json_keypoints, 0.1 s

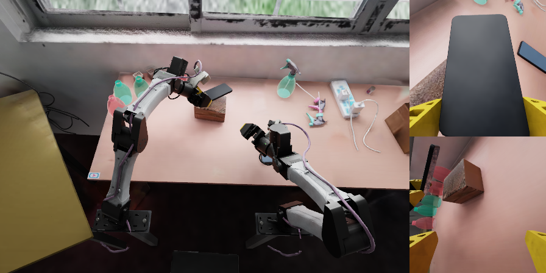R 317 -185 140, 75 40 -53, -16 -67 -72, 93. L 493 6 158, 19 -74 -64, -83 -47 31, 81. Camera -169 8 943, 51 -1 -86, 2 -100 2
{"right": {"points": [227.2, -233.3, 203.7, 325.5, -147.2, 180.6, 307.8, -223.6, 98.7]}, "left": {"points": [471.0, 94.8, 234.9, 451.6, -18.3, 173.2, 535.2, 29.6, 142.2]}}

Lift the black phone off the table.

{"right": {"points": [236.1, -251.5, 188.9, 323.2, -167.4, 134.2, 306.0, -264.7, 76.6]}, "left": {"points": [489.0, 95.1, 219.5, 488.1, 2.9, 137.0, 542.7, 29.0, 129.7]}}
